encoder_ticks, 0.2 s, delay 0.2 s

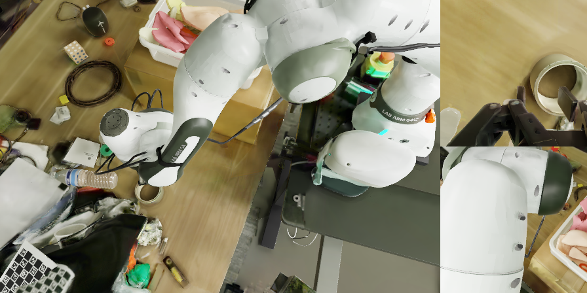R joints 28 65 -3 -84 3 149 -2, 605 297 100, -2 1 -100, -44 90 2, 42. Camera 293 519 1033, 12 -37 -92, -95 -31 0
2367,2792,2016,1094,2087,3743,2030,42

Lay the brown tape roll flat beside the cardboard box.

2377,2820,2006,1131,2084,3740,2045,43
